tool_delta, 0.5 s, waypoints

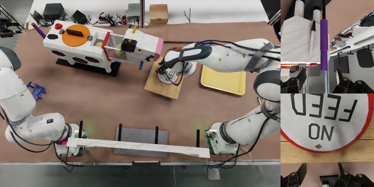R 115 900 536, -52 84 17, -33 -1 -94, 61. L -787 672 705, 82 42 39, -42 -1 91, 59. Camera 1040, -2 94 35, 100 2 0

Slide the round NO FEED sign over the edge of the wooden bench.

R497499510502500501499 L500500500500500500499
